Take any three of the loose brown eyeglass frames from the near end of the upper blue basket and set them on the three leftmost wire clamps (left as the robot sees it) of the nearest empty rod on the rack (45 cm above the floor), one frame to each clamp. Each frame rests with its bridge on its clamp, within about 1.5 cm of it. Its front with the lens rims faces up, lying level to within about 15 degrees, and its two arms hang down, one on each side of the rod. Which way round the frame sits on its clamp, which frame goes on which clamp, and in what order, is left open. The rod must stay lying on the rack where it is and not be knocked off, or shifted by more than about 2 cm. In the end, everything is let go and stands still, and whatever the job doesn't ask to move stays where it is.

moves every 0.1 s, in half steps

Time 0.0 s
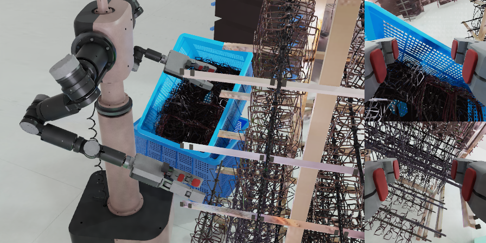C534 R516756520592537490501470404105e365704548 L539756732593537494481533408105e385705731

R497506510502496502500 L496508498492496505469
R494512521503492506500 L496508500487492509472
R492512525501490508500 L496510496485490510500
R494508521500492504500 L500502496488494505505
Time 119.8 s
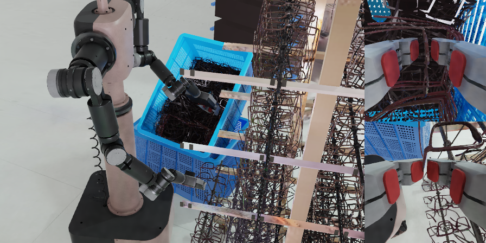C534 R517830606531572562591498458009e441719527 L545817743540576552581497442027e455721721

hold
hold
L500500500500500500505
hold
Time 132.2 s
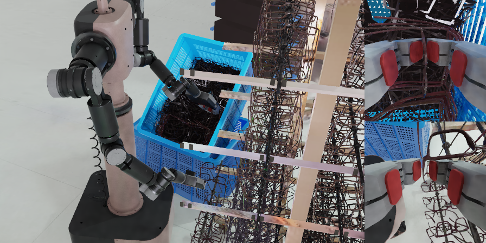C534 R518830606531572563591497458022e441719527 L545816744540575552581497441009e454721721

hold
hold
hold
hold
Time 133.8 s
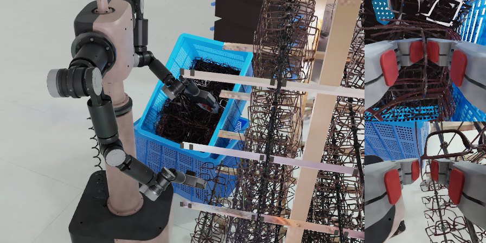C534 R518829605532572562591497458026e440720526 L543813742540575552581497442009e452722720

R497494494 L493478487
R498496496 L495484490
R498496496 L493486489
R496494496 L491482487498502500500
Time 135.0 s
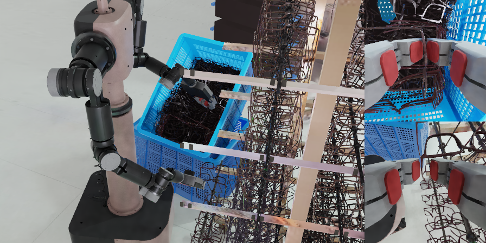C534 R517825602532572562590497458024e436720520 L538801732539580545578496438009e448723719

R495494494 L494490484494506505500e503502514
R495492494 L492490479490508505500e504504518
R495492494 L494488477488508505500
R495492492 L492488477489508507500
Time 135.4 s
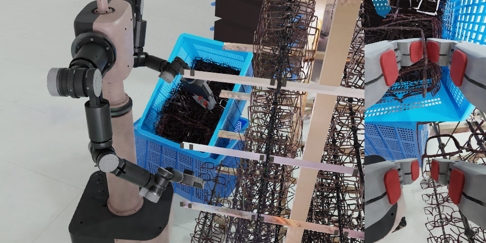C534 R516823600532572562590497458028e435720518 L536798727538585536575495434009e448723721

R495496494 L494492484494506505500
R493496495 L497494486492506505500
R491490495 L494492478489508507500
R491490493 L494490477489508507500
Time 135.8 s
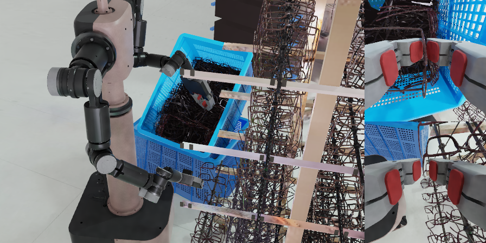C534 R515822599532572562590497457025e433719515 L535797722535589528571494430009e448723721

R491492493 L494490477489508507500
R493494495 L496492484492506505500
R491492495 L496492484492506505500
R489490493 L494492478489508507500
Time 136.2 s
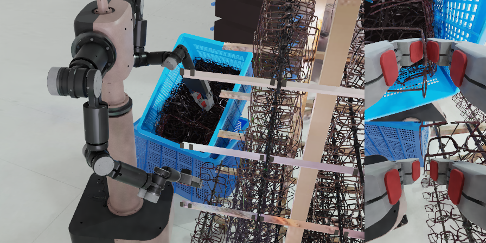C534 R514820598532571562590496457025e432719513 L533795719533592521568492427009e449723721

R487488493 L494490477487510507500e517498512
R487488493 L494490477487510507500e517496512
R491494495500500500505 L499492486492506505500
R489494495 L497492486492504505500
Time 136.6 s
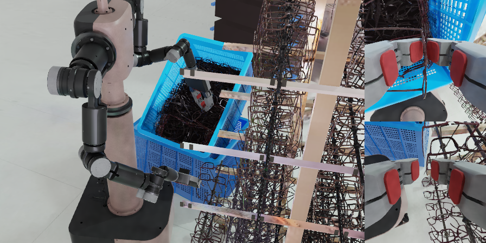C534 R511818596532571562590497457028e429718510 L532794714528595510563489423009e453722723

R487488495 L494492478489508507500
R485488493 L494490477489510507500
R485488493 L494490477489510507500
R490492497 L498494484492506505500
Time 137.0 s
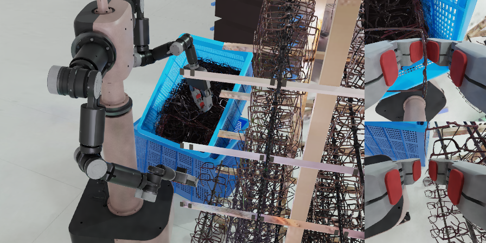C534 R508816595532571562590497458025e427717507 L530792709523597500559486420009e456721723

R490492501500496500500 L496492484492504503500
R488488501 L494490478488508503500
R490486501502498500500 L494490477486510505500
R488484503502496498500 L494490478488508505500
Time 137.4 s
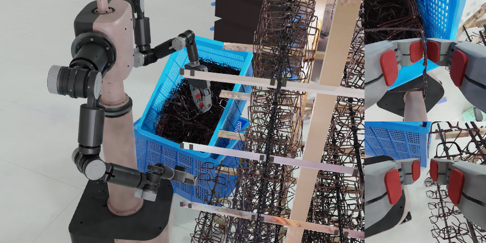C534 R506813596531571563591497459023e426717505 L528790704519598490554481418009e458721724

R490490501 L499494486492504503500
R492490505502498500500 L496494484492506503500
R491486509502496500500 L492490479490508503500
R489486509502494498500 L494490477488508503500
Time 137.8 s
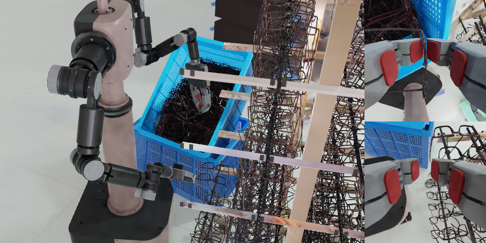C534 R505810597530570565592496462028e425716504 L527788700516597482551477417009e459720725

R491484509502494498500 L494492477486508503500
R493490507 L496492484492504501500
R495490509502496498500 L497492486492504501500
R491484515502494498500 L494492478488508501500
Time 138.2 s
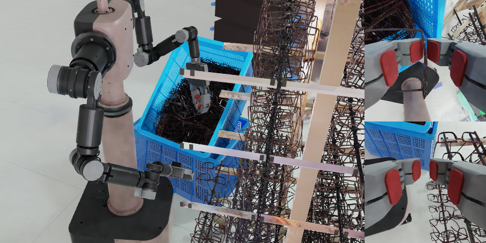C534 R503808599528569567594495465026e425716503 L526787695514596474547471417009e460719725

R491482515502494498500 L494492478488508501500
R491484515502494498500 L494490477488508501500
R493490511 L496492484492504501500e501498492
R493488511502494498500 L495494486492504499500e497500490
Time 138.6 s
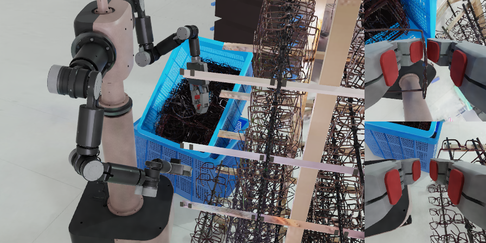C534 R501805602526568569595494469023e425716503 L525785691512593466543464417009e461719726

R491484513504492498500 L494492477488506499500
R493484515502494498505 L494492477486506499500
R491484515502494498500 L492490477488508499500
R493488513 L494494484492504501500
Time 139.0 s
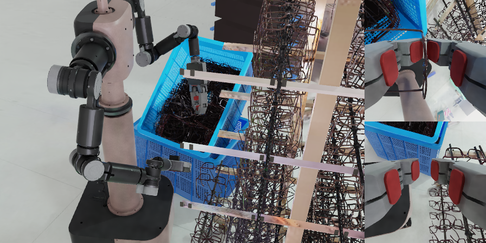C534 R499802605524566571596494473027e426715502 L523783686510590457539456419009e459719726

R493490511502496498500 L496494484492504499500
R491484515502494498500 L494492478488506497500
R491484515502492498500 L492490477485506495500
R491484515502492498500 L492492479488506497500
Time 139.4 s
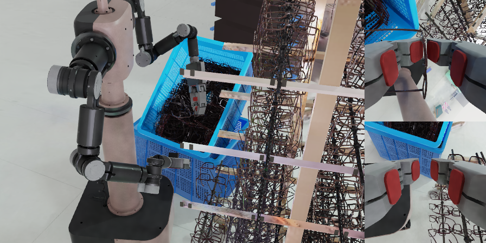C534 R498799607522565573597492478027e426715502 L521781681510585448534448422009e458720727

R493488511 L495496486492504499500e495500490
R493488511502496498500 L496494484492504497500e491502487
R491486513502494498500 L494490477487504495500
R491484515502492498500 L491490475485504495500
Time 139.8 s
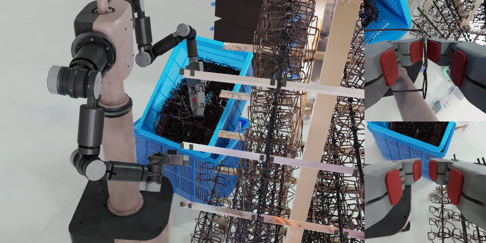C534 R496796610520564575598491482022e427715502 L520780677510580441530441425009e456721726

R491484515504492498500 L492492477485504495500
R495490511 L494494484492504497500
R495488511502496498500 L492496485492502497500
R491484513502494498500 L492492479487504493500
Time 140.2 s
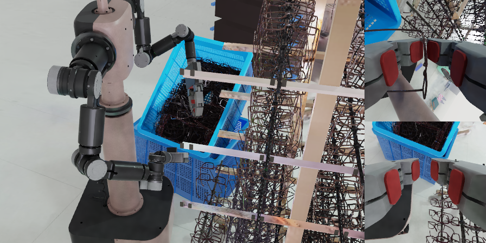C534 R495794612518562576598490486025e428715503 L519778672511574434526434430009e452721726

R491484515502494498500 L492492477485504493500
R491484515502494498500 L492492477485504493500
R493488511502496500505 L493496487491502495500
R493488511502494498500 L494494484491502495500
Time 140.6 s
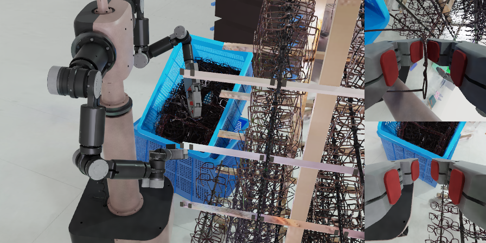C534 R493791615515561578599489490028e429715503 L517776668513567427520426436009e448722727

R491486513502492498500 L492492477487504493500
R491484515502494498500 L492492477485502493500
R491482515502494498500 L492492477485502493500
R493488511 L492496485491502495500
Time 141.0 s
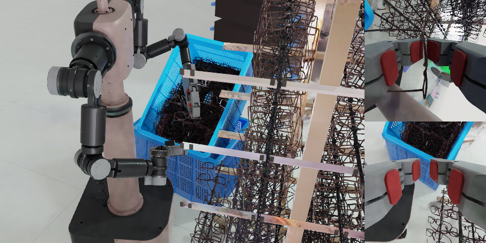C534 R492787618512560579599487495026e431715503 L516774663515559421515419443009e444723727

R495490511502496498500 L492496485491502495500
R491486515502494498500 L492492479485504491500
R489484515502492498500 L492492477485504491500
R491482515504492498500 L492492477485502493500
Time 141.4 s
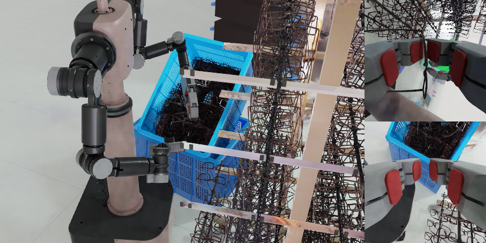C534 R490784621509558581599485499023e432715504 L514772658516549414508413452009e441723728

R495488511 L494494482489502495500
R495490511502496498500 L494496484491502495500
R491488513 L494494482489502493500
R493488511502496498500 L492494483489502495500
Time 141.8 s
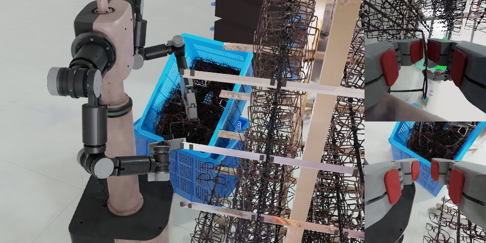C534 R489782623508557582599484502028e433715504 L513771655517542411504409458009e439724728

R493488509502494498500 L492494485491502495500
R495490509 L495496486491502495500
R497490508500496500500 L497496488492502497500
R495492507 L497496490
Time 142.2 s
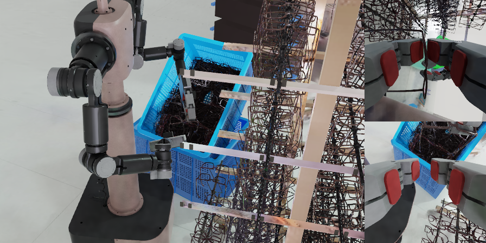C534 R488780625506556583598483505028e435715505 L512770652517535408500407464009e438724728

R497494506502498498500 L497498490496502496500
R497494506 L497498490494502497500
R497492506500498500500 L497496492494500497500
R495494507500496500500 L497496492
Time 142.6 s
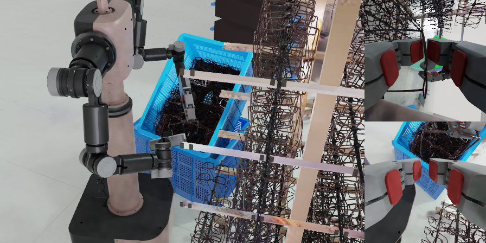C534 R487779627505556583598482506022e435715505 L511769650517531407497405468009e438724729

R494494505 L499496492496502498500
R496496504 L497496492494502499500
R496496504502498500500 L500498496
R496496504 L498498496498500498500
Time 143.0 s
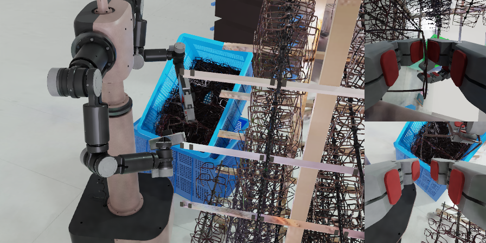C534 R486778628503555583598482508025e436715506 L511768648516528406496404471009e439724729

R498498502 L497498494498500496500
R498496502500498498500 L500498496498500498500
R496496502 L500498496498502498500
R496498502 L500500496
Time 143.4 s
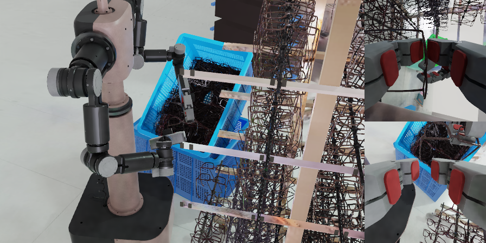C534 R486777628503555584598481509028e436715506 L510768647516526405495404472009e439724729

R498498502 L500498496498500498500
R498496504 L500498496496500498500
R496496502500498500500 L498500496
R496498502 L500498496498500498500
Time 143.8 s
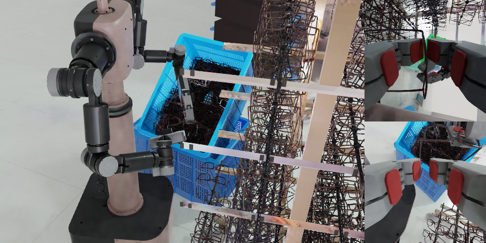C534 R486777628503555584598481509023e436714506 L510768646516525404494404474009e439724729

R498498502 L500498496
R498496502502498500500 L498498496498502498500
R496498502 L500498496
R496498502
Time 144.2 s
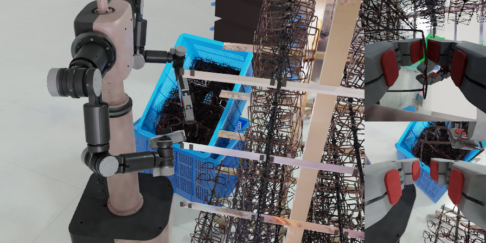C534 R485776629502554584598481510024e437715506 L510768646516523404492403476009e439724729

hold
hold
hold
hold
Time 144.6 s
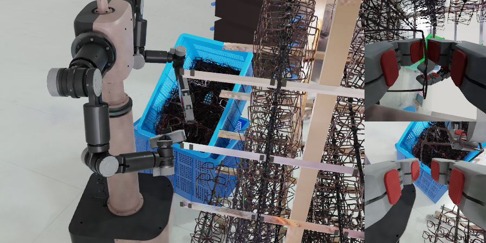C534 R485776629502554584598480510028e437715506 L510768646516523404492403476009e439724729

hold
hold
hold
hold
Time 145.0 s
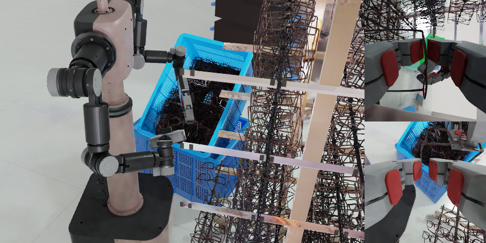C534 R485776629502554584597480510024e437715506 L510768646516523404492403476009e439724729

R500500500500500500505
hold
hold
hold
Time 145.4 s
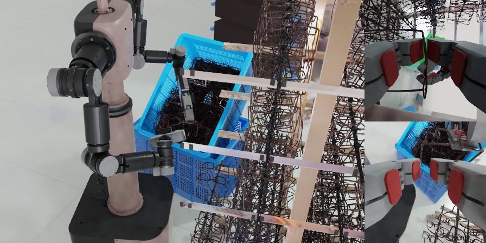C534 R485776629502554584597480510023e437715506 L510767646516523404492403476009e439724729

hold
hold
hold
hold
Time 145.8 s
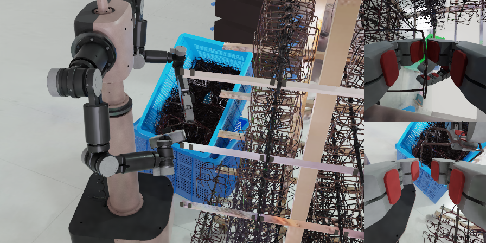C534 R485776629502554584597480510028e437715506 L510767646516523404492403476009e439724729

hold
hold
hold
hold
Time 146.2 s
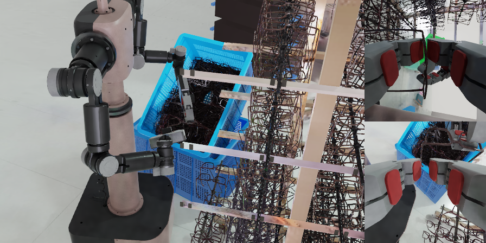C534 R485776629502554584597480510024e437715506 L510767646516523404492403476009e439724729

hold
hold
hold
hold
